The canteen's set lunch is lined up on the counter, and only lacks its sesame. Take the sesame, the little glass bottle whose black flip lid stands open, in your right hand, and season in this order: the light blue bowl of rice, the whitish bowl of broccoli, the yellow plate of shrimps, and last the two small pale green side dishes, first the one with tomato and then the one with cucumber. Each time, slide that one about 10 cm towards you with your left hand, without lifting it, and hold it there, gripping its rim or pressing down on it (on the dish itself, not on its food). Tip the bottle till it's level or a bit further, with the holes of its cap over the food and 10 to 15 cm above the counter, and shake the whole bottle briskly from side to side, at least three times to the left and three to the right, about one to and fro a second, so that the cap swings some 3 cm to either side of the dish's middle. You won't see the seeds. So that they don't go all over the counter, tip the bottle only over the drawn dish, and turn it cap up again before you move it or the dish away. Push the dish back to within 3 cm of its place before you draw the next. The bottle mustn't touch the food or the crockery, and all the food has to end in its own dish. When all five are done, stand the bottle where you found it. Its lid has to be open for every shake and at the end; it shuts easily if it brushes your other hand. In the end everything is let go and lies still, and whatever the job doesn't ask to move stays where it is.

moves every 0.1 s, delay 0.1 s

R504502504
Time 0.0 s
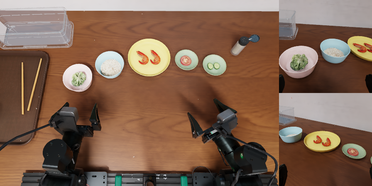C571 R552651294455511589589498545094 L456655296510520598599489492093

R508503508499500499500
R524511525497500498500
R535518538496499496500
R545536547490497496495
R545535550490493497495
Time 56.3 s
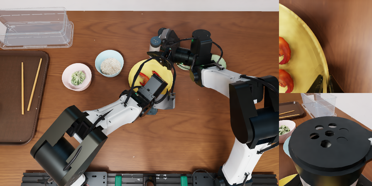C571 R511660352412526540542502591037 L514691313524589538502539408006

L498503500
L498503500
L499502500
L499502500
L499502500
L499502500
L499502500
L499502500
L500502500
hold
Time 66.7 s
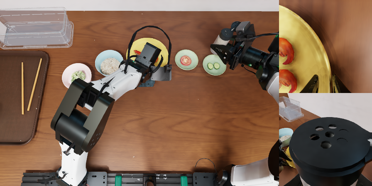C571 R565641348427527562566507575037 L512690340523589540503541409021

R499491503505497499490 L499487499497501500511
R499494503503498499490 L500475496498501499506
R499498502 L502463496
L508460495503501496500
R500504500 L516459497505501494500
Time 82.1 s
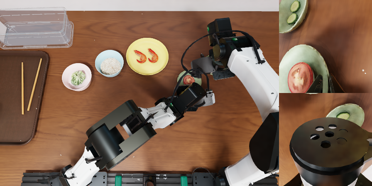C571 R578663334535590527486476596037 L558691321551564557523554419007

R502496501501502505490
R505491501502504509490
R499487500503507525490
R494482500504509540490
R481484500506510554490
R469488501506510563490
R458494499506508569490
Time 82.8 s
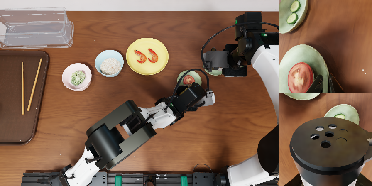C571 R581660334506596528507472596037 L558691321551564557523554419007

R453497499506508572490
R453497494504507575490
R454492491503506576490
R460484493503504573490
R464479492502502569490
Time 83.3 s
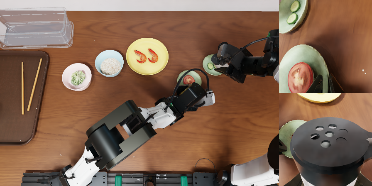C571 R572660336442569544541478588037 L558691321551564557523554419007

R478477493500502555490
R491479490495502543490
R522480489494510530490 L499500507
R548482488493518522490 L499501513
R565482487494524516490 L498504528
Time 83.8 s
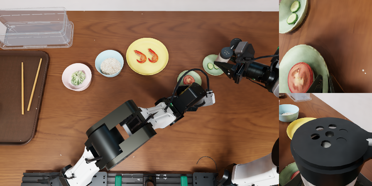C571 R573653339425531558559491580037 L558691321551564557523554419007

R569479489496526513490 L499506542
R551485490496520512490 L497508556
R536493491495515511490 L495509558
R515500493495507510490 L496509551
R505502493496503508490 L498509544
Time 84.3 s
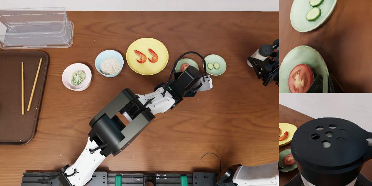C571 R599646338445526579582496558037 L557690338550564558524554419007

R498502494497500506490 L499508532499503500500
R497502494498500505490 L500507524
R497501494499499505490 L500505515
R496501493499499505490 L500503510
R497500494500499504490 L500502509500501499521
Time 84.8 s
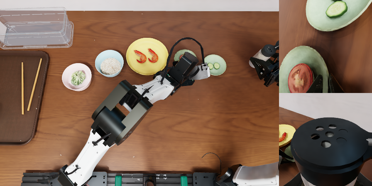C571 R600646338447527580583500555037 L556690347551565557523553419007

R497499496500498503490 L500500510500501499521
R497498498 L500488510501501498522
R498498499 L501476510501501498512
L503462505502500498506
L505450500502501497500
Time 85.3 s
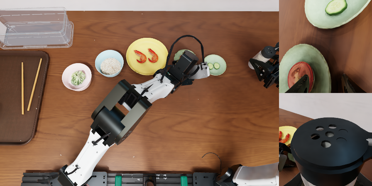C571 R600646337445525580583503556037 L555690347549568554521551417037

L508443500505501495500
L512440502507500493500
L522452498507503493500
L531467494505506494500
L544486489504512495500
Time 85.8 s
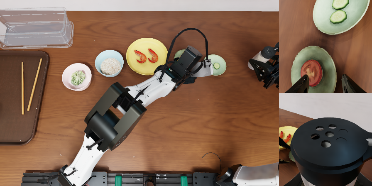C571 R599646336445525579582504556037 L556681344549569553519551416037

L555499487504517495500
L555515486502519497500
L549529484500518499500
L535522489500514499500
L524510494501510498500
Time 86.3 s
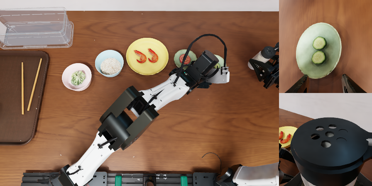C571 R599646336445525579582503556037 L574683338560566545506552415037

L516500499502506497500
L512497501502504497500
L510499501502503498500
L510500501501503498500
L510500501501503498500
L510500500501503498500
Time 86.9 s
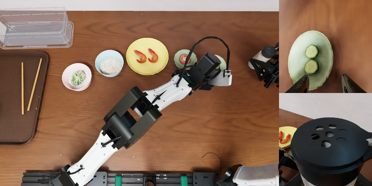C571 R599646337445525579582503557037 L577684338562566542503552415037

L506503499
L504502499
L503500501
L502498502
L501498501
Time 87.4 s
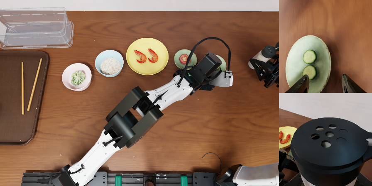C571 R600646337445525579582503557037 L578685337564565541501552415037

hold
hold
hold
L505503502
L511505503
L514509504
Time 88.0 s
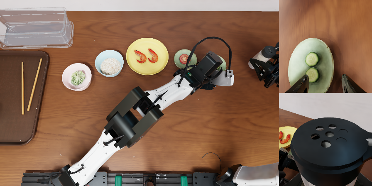C571 R600646337445525579582503557037 L580684338565564541501553415037

L512514503
L508513504
L504512504
L501508504
L500506504
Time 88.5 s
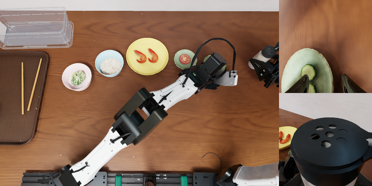C571 R600646337445525580583503556037 L585688340566564540500553415037

L498504503
L497504502
L497504502
L497504501
L497504501
L497504501
L497503502
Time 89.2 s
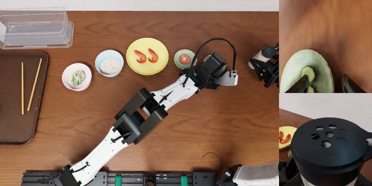C571 R600646337445525580583503556037 L585689340566564540500553415037

L498502502
L498501502
L499500502
hold
hold
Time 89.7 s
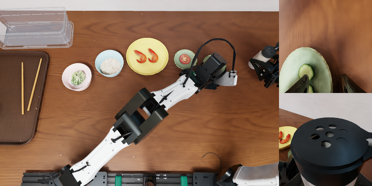C571 R600646337445525580583503556037 L585690340565565541501553415037

L499501498500499500495
L499503495500500500495
L499503495500500500495
L499504494499500500495
L499504494499500500495
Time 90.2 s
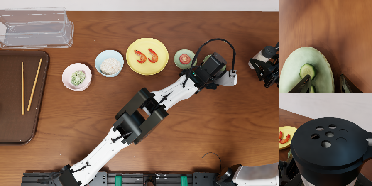C571 R600646337445525580583503556037 L585690341564564542502553415032

L499503494500501500495
L499503494500501501495
L499503494499501501495
L500499495500501500495
L500498497500501500495
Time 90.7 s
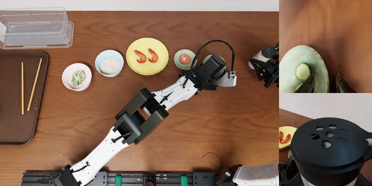C571 R600646337445525580583503556037 L585691340564564541502553415023

L499497498500500500495
L499496498500500500495
L499496499500500500495
L500496500500500500495
L500497500500500500495
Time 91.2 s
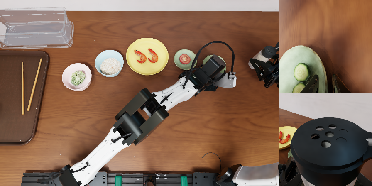C571 R600646337445525580583503556037 L584691339564564541502553415015

L500497500500500500495
L500497500500500500495
L500498500500501500495
L501499499500501500495
L501499500500501500495
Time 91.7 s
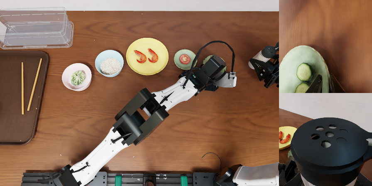C571 R600646337445525580583503556037 L584691339564565542502553415008

L501499500500501500495
L501493496500500500508
L501488492
R500500499 L502488480
L503488470
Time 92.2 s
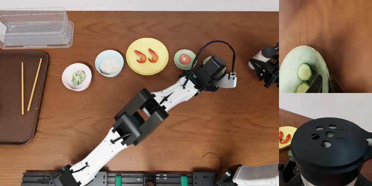C571 R600646337445525580583503556037 L584690337563566541500552415008

L505489462
L505490458
R500501498 L503492460501498497500
R499503497 L502492464501497497500
R494514489500496500490 L501494476501497498500
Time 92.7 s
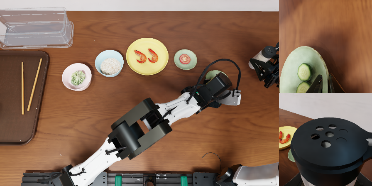C571 R600646337445525580583503556037 L585689320564566539498552415007

R489526481500493500490 L501495485501496498500
R485535475501491500490 L501500496501496497500
R482539472501490500490 L500505501501497497500
R484529478502491500490 L500504502500497498500
R487518484504492499490 L500504502
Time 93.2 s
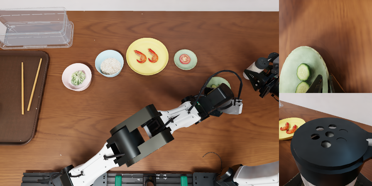C571 R597656330441528575579505561037 L585690314565565540499553415007

R490508490505494500490 L500503502
R491505493503496501490 L500503502
R492504494502497503490 L500503502
R492504494501498503490 L500503502
R492504494500498504490 L500503502
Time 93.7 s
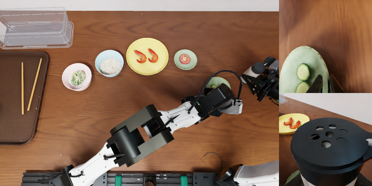C571 R596658328438527574577500564037 L585690314565565540500553415007

R492504494500498504490 L500504502
R494503495500498503490 L500504501
R496502497 L500504501
R498501499 L500504501
R499501499 L500505501
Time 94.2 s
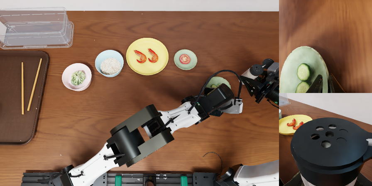C571 R595659327436525573576502565037 L585689314565564541502552415007

L499505500
L499505500
L499504500
L499504500
R500501500498499496490 L499504500
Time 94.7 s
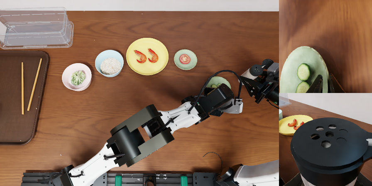C571 R595659327436525573575502566037 L585689314565564541502553415007

R500502500496498493490 L499504500
R504501503491493476490 L499504500
R509499507488488459490 L499504500
R513501509486480443490 L499503500
R514507507483476436490 L499503500
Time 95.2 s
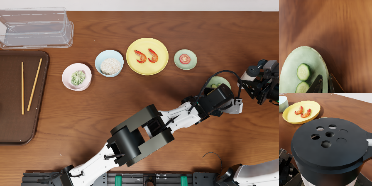C571 R592660324435546560571508570037 L585690314565564541502553415007

R518512503478475433490 L499503500
R522514500475477433490 L499502500
R527513499473479433490 L499502500
R531510498472480433490
R533505499474482436490
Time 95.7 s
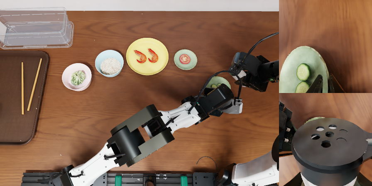C571 R591664323474595519539492592037 L585690314565564541501553415007

R534499500477484439490
R520492502485489452490
R505486505493493464490
R522484508500497476490
R544486510503500483490
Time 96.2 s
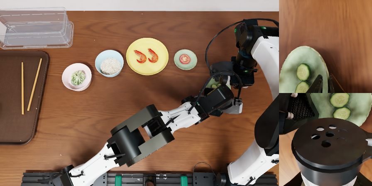C571 R592668320525596491515505599037 L585690314565564541501553415007

R557487509504501488490
R559487509503500490490
R526486509502498491490
R496486509502497492490
R467487509503497492490
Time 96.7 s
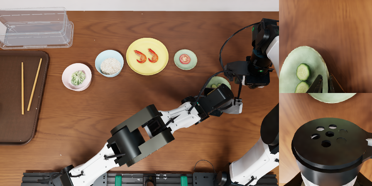C571 R605667320530595490518504598037 L585690314565564541501553415007

R450488509503498493490
R465489507504501493490
R487490506505503493490
R525491506505504493490
R550491506504503493490
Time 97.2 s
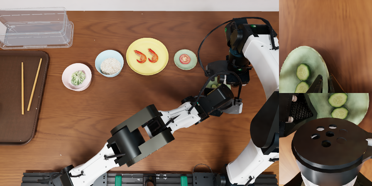C571 R590667321532594491513505599037 L585690314565564541501553415007

R560491504503502493490
R557490504502499493490
R523489506501496493490
R494488507501496493490
R467488509503497493490
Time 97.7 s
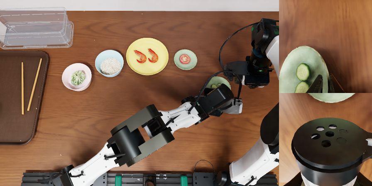C571 R605667320531595490518504598038 L585690314565564541501553415007

R450488508503498493490
R464489506504501493490
R486490506505503493490
R525491506505504494490
R551491505504503494490
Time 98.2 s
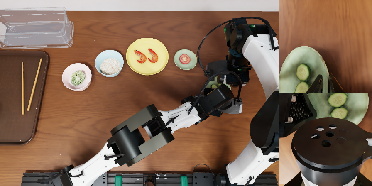C571 R590667321532594491513505599038 L585690314565564541501553415007

R561491504503502494490
R556490504502499494490
R521489506501496494490
R492487508502496493490
R466488510503497493490
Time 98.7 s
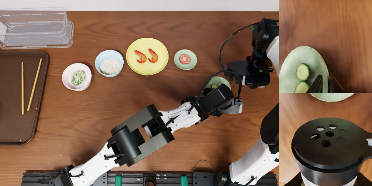C571 R606667320531595490518504598038 L585690314565564541501553415007

R449488509503498493490
R465489506504501493490
R486490506505503493490
R522491506505504494490
R546491505504503494490
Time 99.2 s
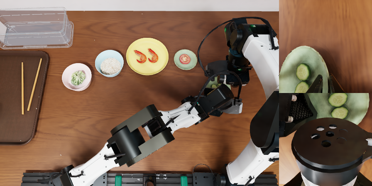C571 R590667321532594491514505599038 L585690314565564541501553415007

R553491505504502494490
R548491505503499494490
R529491505502496494490
R516491505501496493490
R510491506501497493490
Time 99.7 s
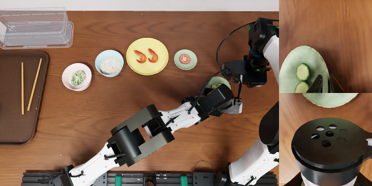C571 R604667321531595491518503598038 L585690314565564541502553415007

R509491506502498493490
R509490506502499493490
R509491506502499493490
R508491506502499494490
R507492505502500495490
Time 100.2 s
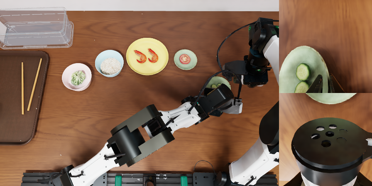C571 R605667321534594491516503599038 L585690314565564541502553415007

R504494504502500497490
R502497502
R501498501
hold
hold
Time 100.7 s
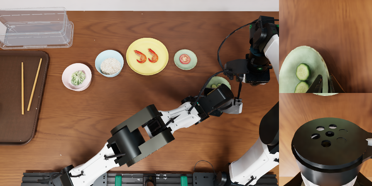C571 R607665322537593493516502599038 L585690314565564541501553415007

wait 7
R501493498503502504490
R503488496505505507490
R498481495513510521490
R493475495520515534490
R482477497526518546490
R471482501529518554490
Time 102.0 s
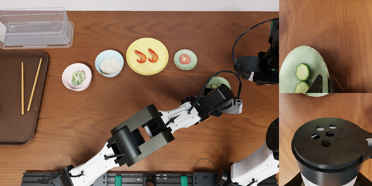C571 R609660321518598503529492596038 L585690314565564541501553415007

R460492503531517560490
R454500503531516564490
R453499503531516567490
R454493503532516569490
R460482506531514565490
